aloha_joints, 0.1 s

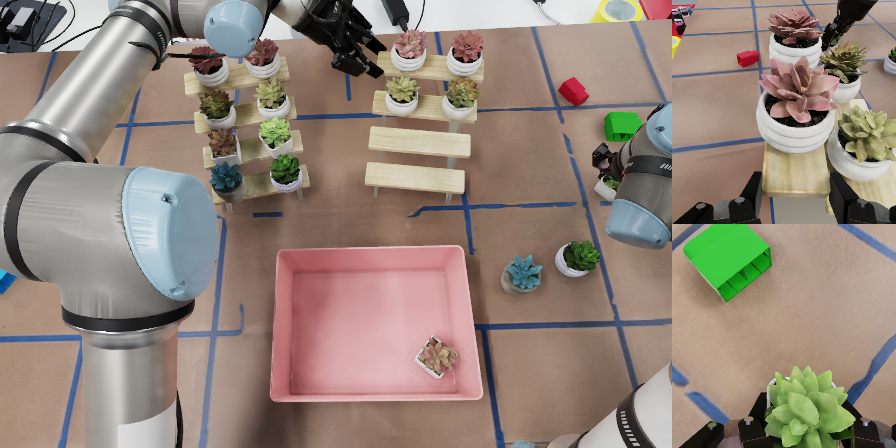R joints 65 -62 119 -168 -98 22, 583 -546 29, 25 -28 -93, -76 -65 -1, 50. L joints -99 -146 -45 -79 40 91, 778 -81 178, -12 -76 -64, -99 15 0, 51. Camera 165 -18 802, 41 3 -91, -1 -100 -4
[-1.720, -2.552, -0.794, -1.375, 0.701, 1.588, 0.59, 1.131, -1.089, 2.077, -2.927, -1.718, 0.391, 0.57]

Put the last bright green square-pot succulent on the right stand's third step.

[-1.720, -2.552, -0.794, -1.375, 0.701, 1.588, 0.13, 1.131, -1.096, 2.078, -2.922, -1.718, 0.391, 0.12]
